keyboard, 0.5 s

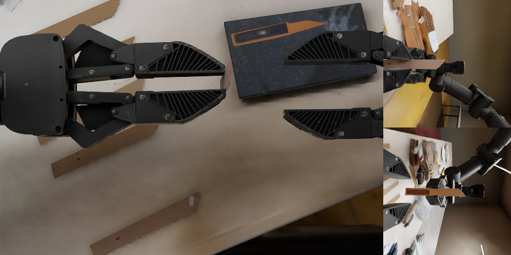R 48 554 53, -100 0 -1, -1 0 100, 40. L -21 518 48, 100 8 3, 3 -2 -100, 15. Camera 708, -7 100 3, 100 7 0

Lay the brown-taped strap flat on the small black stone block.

R> a18 L> d12 r1 w2 i1 e1 l3 x5
